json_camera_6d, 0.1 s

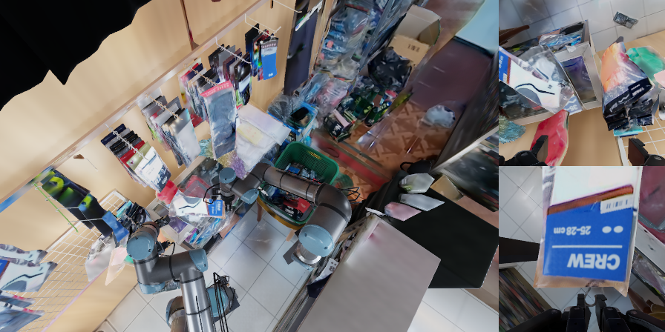R -113 220 1403, -4 58 81, -5 -81 58, 16. L -401 243 1077, -24 0 97, -86 47 -21, 88. Camera 1501, 0 -44 -90
{"right": {"position": [-0.113, 0.220, 1.403], "rotation": [-0.998, 0.018, -0.066, -0.053, -0.812, 0.581], "gripper": 0.016}, "left": {"position": [-0.401, 0.243, 1.077], "rotation": [0.453, 0.885, 0.108, -0.860, 0.466, -0.209], "gripper": 0.088}}

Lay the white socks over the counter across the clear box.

{"right": {"position": [-0.150, 0.216, 1.436], "rotation": [-0.956, -0.256, 0.145, 0.290, -0.733, 0.616], "gripper": 0.000}, "left": {"position": [-0.401, 0.243, 1.077], "rotation": [0.453, 0.885, 0.108, -0.860, 0.466, -0.209], "gripper": 0.088}}
